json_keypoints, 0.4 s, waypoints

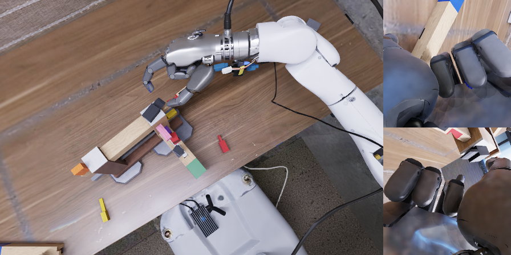R 572 -40 262, -27 82 -51, -95 -31 1, 42, tips -25 -137 238, -22 -185 237, -4 -138 138, 19 -142 130, 32 -145 124. L 396 483 77, 28 41 -87, 85 -52 2, 69, tips -57 129 232, -56 208 231, -18 138 131, 4 142 127, 22 144 123. Camera 386 2 768, 18 -11 -98, -54 -84 0
{"right": {"points": [604.4, -138.1, 322.4, 601.8, -30.1, 261.4, 542.3, -49.3, 262.1], "thumb": [-25.4, -137.5, 238.1], "index": [-21.6, -185.1, 237.3], "middle": [-4.0, -138.1, 138.4], "ring": [18.7, -141.9, 130.0], "little": [32.5, -145.1, 123.9]}, "left": {"points": [362.3, 433.3, 181.5, 433.7, 459.3, 78.4, 357.7, 506.0, 76.2], "thumb": [-57.4, 129.5, 231.6], "index": [-56.2, 208.2, 231.3], "middle": [-18.4, 138.3, 130.6], "ring": [4.3, 141.9, 127.0], "little": [22.4, 144.5, 123.3]}}

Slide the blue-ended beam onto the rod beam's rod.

{"right": {"points": [604.7, -138.1, 322.6, 603.2, -29.8, 261.6, 541.3, -49.7, 262.4], "thumb": [-25.2, -138.0, 237.9], "index": [-21.3, -184.4, 237.1]}, "left": {"points": [394.6, 421.6, 170.8, 468.5, 447.0, 68.7, 390.4, 495.0, 65.4], "thumb": [-57.2, 130.0, 231.6], "index": [-55.9, 207.4, 231.4], "little": [22.3, 144.7, 123.1]}}
